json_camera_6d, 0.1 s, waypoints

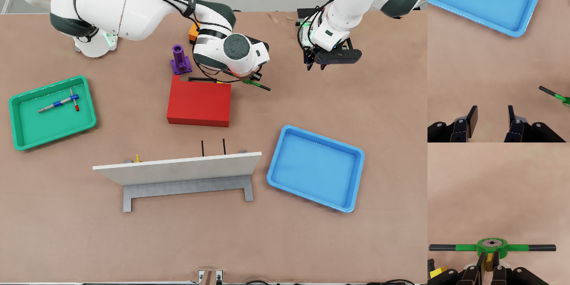R 127 -261 1071, 20 -1 98, 90 39 -18, 15. L 353 -263 933, 1 34 94, -100 1 0, 44. Camera 1043, -1 -33 -94
{"right": {"position": [0.127, -0.261, 1.071], "rotation": [0.377, -0.922, -0.089, 0.905, 0.387, -0.178], "gripper": 0.015}, "left": {"position": [0.353, -0.263, 0.933], "rotation": [0.009, 0.942, -0.335, -1.000, 0.011, 0.004], "gripper": 0.044}}

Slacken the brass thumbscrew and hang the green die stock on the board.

{"right": {"position": [0.130, -0.239, 1.093], "rotation": [0.312, -0.949, -0.033, 0.941, 0.314, -0.123], "gripper": 0.000}, "left": {"position": [0.353, -0.264, 0.933], "rotation": [0.010, 0.943, -0.333, -1.000, 0.012, 0.004], "gripper": 0.044}}
